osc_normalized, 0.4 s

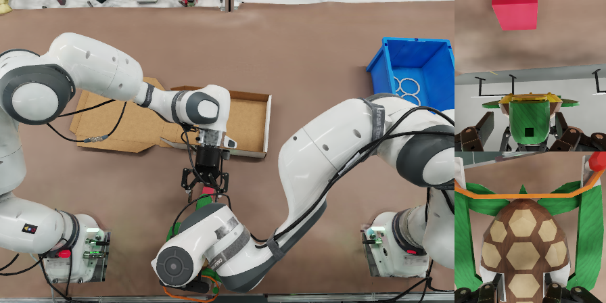R -28 107 133, 20 -3 -98, 14 99 0, 47. L 79 96 133, -93 12 -33, -13 -99 1, 75. Camera -96 21 1036, 36 0 -93, -1 -100 0

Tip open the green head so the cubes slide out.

[-0.002, -0.002, -0.001, -0.003, 0.002, -0.002, 0.86, 0.001, -0.001, -0.003, 0.000, 0.000, 0.000, -0.75]
